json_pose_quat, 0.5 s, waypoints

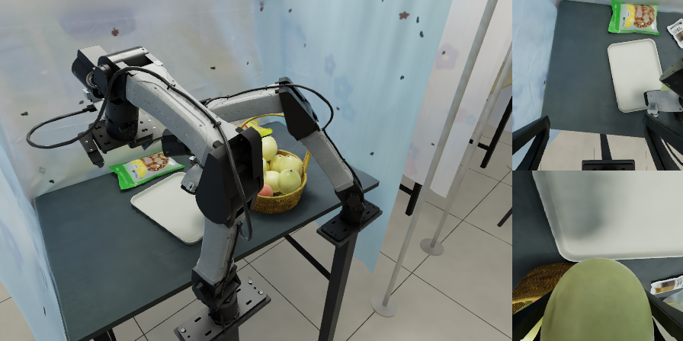R 307 23 111, 14 -29 -95, 98 20 8, 75. L 275 277 330, 50 0 -86, 2 -100 0, 98. Camera -384 459 719, 62 -53 -58, -65 -76 -1
{"right": {"position": [0.307, 0.023, 0.111], "rotation": [0.148, 0.627, 0.762, -0.070], "gripper": 0.075}, "left": {"position": [0.275, 0.277, 0.330], "rotation": [0.000, -0.966, -0.008, -0.260], "gripper": 0.098}}

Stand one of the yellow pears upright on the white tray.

{"right": {"position": [0.291, 0.010, 0.072], "rotation": [0.102, 0.600, 0.780, -0.146], "gripper": 0.065}}
